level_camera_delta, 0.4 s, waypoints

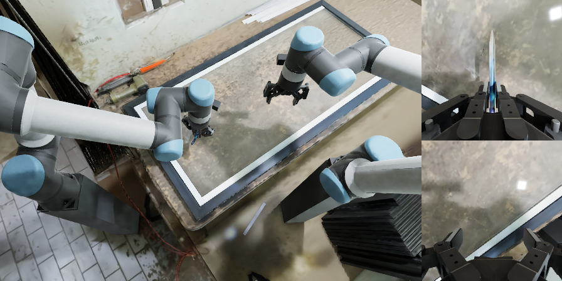R 251 754 531, 0 100 0, 100 0 -8, 85. L -62 853 455, -10 99 5, 90 12 -43, 9. Camera 958, -1 90 45, 100 1 0

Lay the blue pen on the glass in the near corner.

R500500500500500500501 L544551423499500500491
